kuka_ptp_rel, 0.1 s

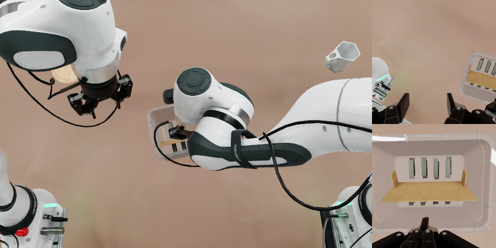R joints 93 16 -25 -121 11 136 50, 201 16 155, -1 1 -100, 22 -97 -1, 0. L joints 72 36 -139 -131 21 92 -105, 207 224 362, -7 14 -99, 45 -88 -16, 60. Camera -93 20 1037, 36 1 -93, -1 -100 -1

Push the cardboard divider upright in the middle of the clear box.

R: PTP_REL {A1 -0.05, A2 0.03, A3 0.04, A4 0.02, A5 0.00, A6 0.00, A7 -0.02}
R: GRIP(0.1)
L: GRIP(60.3)
